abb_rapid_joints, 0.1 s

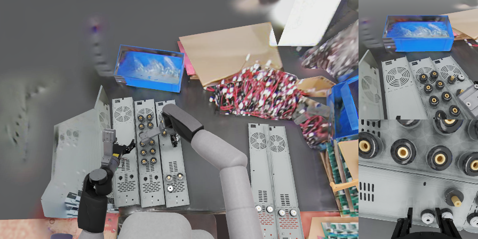R joints 83 -4 -121 -41 33 23 63, 504 7 38, -1 1 -100, 96 26 -1, 39. L joints 9 18 3 -126 -25 61 8, 460 216 157, 79 -13 -60, -15 -99 1, 70. Camera 71 -45 1245, 41 2 -91, -1 -100 -2
T_ROB_R: MoveAbsJ [83.0,-3.8,-120.9,-40.6,32.9,23.4,62.7], vmax, fine, tool0;
T_ROB_R: g_MoveTo 39.4;
T_ROB_L: MoveAbsJ [8.6,17.6,2.9,-126.0,-24.8,60.8,7.8], vmax, fine, tool0;
T_ROB_L: g_MoveTo 70.4;

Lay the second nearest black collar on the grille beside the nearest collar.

T_ROB_R: MoveAbsJ [81.9,-4.5,-121.1,-39.2,32.7,22.8,62.2], vmax, fine, tool0;
T_ROB_R: g_MoveTo 38.4;
